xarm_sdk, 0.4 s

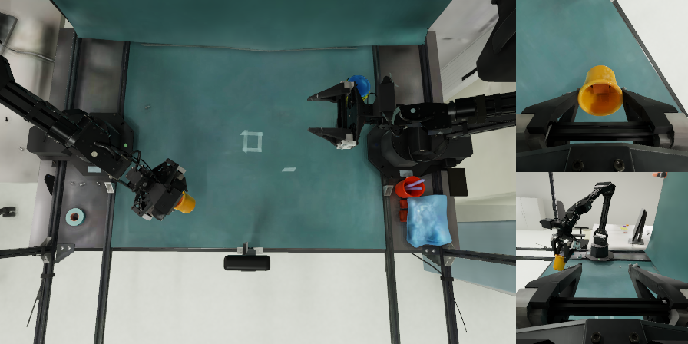R 2 -148 278, 2 100 5, 100 -2 2, 66. L -180 193 131, -24 -37 -90, -84 55 0, 55. Camera -257 -21 941, 18 0 -98, 0 -100 0
right.set_servo_cartesian([2.3, -148.0, 277.6, 20.6, -86.9, -111.7])
right.set_gripper_position(845)
left.set_servo_cartesian([-180.1, 193.1, 130.6, 179.8, -26.0, -123.2])
left.set_gripper_position(699)

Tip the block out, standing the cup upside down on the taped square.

right.set_servo_cartesian([2.0, -105.6, 226.6, 8.4, -85.0, -99.3])
left.set_servo_cartesian([-123.6, 161.9, 128.3, 179.5, -41.7, -112.2])
left.set_gripper_position(559)
